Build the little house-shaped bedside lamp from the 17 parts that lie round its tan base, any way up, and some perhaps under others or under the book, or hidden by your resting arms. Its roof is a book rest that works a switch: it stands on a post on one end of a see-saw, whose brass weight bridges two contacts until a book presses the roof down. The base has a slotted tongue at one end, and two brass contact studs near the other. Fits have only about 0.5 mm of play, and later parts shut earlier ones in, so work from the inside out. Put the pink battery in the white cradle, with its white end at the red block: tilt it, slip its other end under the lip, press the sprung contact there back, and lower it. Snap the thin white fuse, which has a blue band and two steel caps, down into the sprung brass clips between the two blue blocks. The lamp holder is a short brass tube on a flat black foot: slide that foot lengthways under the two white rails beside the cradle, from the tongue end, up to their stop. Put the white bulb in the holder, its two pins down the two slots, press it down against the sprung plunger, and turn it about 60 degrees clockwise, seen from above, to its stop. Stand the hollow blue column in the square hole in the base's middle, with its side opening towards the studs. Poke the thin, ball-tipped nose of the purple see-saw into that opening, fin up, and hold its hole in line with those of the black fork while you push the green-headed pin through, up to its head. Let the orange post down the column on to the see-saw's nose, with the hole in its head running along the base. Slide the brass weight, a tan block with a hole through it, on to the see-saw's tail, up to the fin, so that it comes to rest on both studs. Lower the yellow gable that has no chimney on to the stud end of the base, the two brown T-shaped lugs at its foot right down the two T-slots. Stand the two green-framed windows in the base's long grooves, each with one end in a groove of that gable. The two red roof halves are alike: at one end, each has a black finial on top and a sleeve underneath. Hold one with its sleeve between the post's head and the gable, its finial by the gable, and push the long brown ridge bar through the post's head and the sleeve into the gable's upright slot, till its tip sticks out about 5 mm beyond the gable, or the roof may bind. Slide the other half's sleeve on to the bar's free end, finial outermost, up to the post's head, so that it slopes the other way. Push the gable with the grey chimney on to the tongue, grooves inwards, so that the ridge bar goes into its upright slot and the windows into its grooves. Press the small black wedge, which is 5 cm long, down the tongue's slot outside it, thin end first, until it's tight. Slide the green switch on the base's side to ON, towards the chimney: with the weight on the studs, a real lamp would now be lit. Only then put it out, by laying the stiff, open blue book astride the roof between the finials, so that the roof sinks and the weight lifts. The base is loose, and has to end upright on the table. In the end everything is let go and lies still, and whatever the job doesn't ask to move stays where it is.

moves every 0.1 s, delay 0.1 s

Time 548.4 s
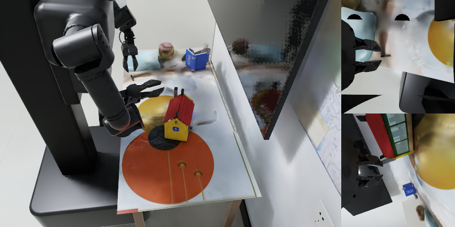C546 R491710504587506548456466583033e456668404 L438743581499600500405499470034e400604592

hold
L513508498496500498492
L526516496492499497492
L524515501494499497494
L515506506491499496500
L509500507485498495500
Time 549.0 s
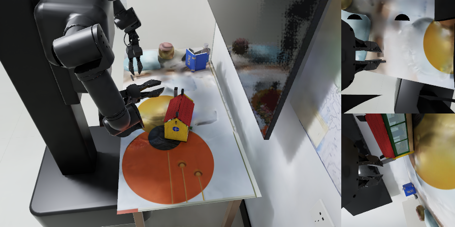C546 R491710504587506548456466583033e456668404 L447748579504599489405501469027e408607594

L505497514484497495500
L500495516485497495500
L490494517485498495500
L482494516485498495500
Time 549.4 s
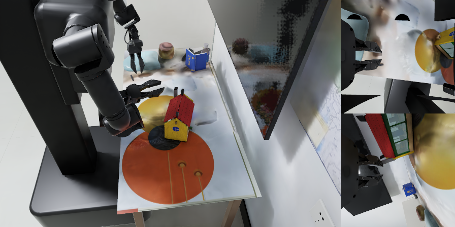C546 R491710504587506548456466583033e456668404 L451745580515592464407501464027e417611595

L471500515491500499500
L464505508495502502500e514533491
L469505504497501502500e496524493
L483503503498500500500
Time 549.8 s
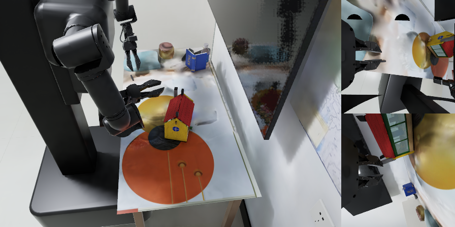C546 R491710504587506548456466583033e456668404 L443744584520586453407501462027e433622592

L487503501498501500500
L488502501
L488502501499500500500
L491501500498500499500
